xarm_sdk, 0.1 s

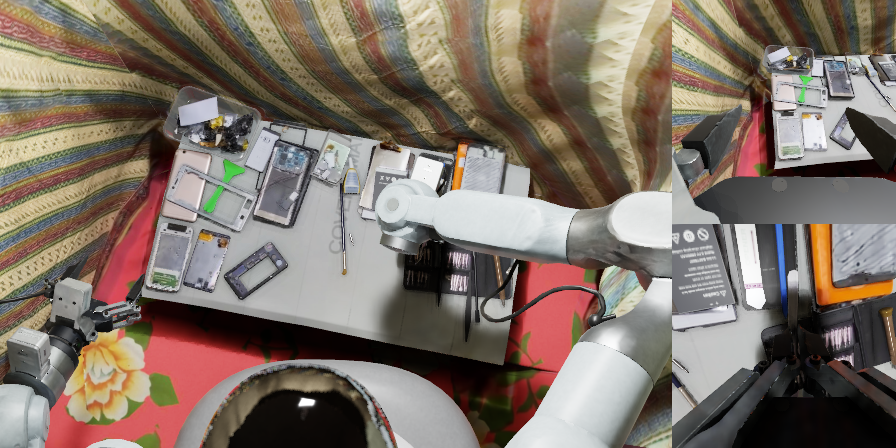R 417 -171 56, 13 -21 -97, -29 -94 16, 7. L 299 338 247, 78 -20 -59, -25 -97 1, 92. Camera 116 -24 1369, 23 2 -97, 3 -100 -1
right.set_servo_cartesian([416.7, -171.2, 55.6, 170.6, -10.6, -15.5])
right.set_gripper_position(60)
left.set_servo_cartesian([299.1, 337.6, 247.2, 179.4, -54.2, -13.8])
left.set_gripper_position(850)

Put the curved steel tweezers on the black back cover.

right.set_servo_cartesian([454.6, -174.7, 55.6, 172.4, -11.2, -14.9])
right.set_gripper_position(0)
